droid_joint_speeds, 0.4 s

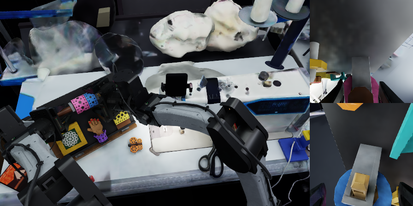R joints 44 120 87 11 -15 98, 405 248 173, 45 81 -36, -39 -19 -90, 78. L joints 39 87 55 -17 54 -75, 366 330 172, 81 -39 -44, 56 26 79, 36. Camera -95 109 820, 58 -7 -81, -13 -99 0

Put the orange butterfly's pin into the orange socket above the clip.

[-0.01, -0.09, -0.10, 0.01, -0.01, -0.01, 0.19, 0.12, -0.06, 0.05, -0.24, 0.08, 0.16, 0.63]
